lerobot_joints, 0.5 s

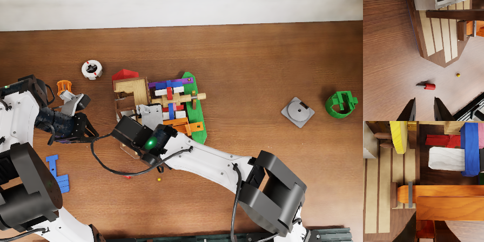R joints 57 116 86 -42 26 45, 308 84 102, 50 -3 -86, 11 -99 10, 10. L joints 19 107 79 -75 30 28, 302 263 121, -3 -54 -84, -9 -83 54, 17. Camera 19 32 914, 37 -2 -93, -4 -100 0
{"right_j1.pos": 56.5, "right_j2.pos": 116.4, "right_j3.pos": 86.1, "right_j4.pos": -42.4, "right_j5.pos": 25.9, "right_j6.pos": 45.0, "right_grip.pos": 11, "left_j1.pos": 18.5, "left_j2.pos": 107.2, "left_j3.pos": 78.6, "left_j4.pos": -74.6, "left_j5.pos": 29.7, "left_j6.pos": 28.1, "left_grip.pos": 18}

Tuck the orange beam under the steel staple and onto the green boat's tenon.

{"right_j1.pos": 55.7, "right_j2.pos": 115.1, "right_j3.pos": 83.9, "right_j4.pos": -40.0, "right_j5.pos": 24.3, "right_j6.pos": 44.8, "right_grip.pos": 8, "left_j1.pos": 18.5, "left_j2.pos": 107.2, "left_j3.pos": 78.6, "left_j4.pos": -74.6, "left_j5.pos": 29.7, "left_j6.pos": 28.1, "left_grip.pos": 18}
